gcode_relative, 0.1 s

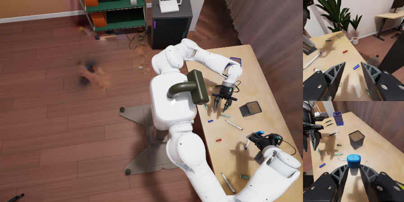R 484 -181 183, 29 59 -76, 88 -47 -3, 24. L 352 10 125, -30 -78 -55, -91 41 -8, 44. Camera -130 -199 1060, 4 33 -94, 99 -13 0

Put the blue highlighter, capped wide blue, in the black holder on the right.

T1 G91 G1 X15.2 Y-22.6 Z1.7 A0.6 B-0.7 C-3.3 S0.0
T2 G91 G1 X-2.2 Y-6.3 Z-10.1 A5.2 B-3.6 C-3.5 S44.6
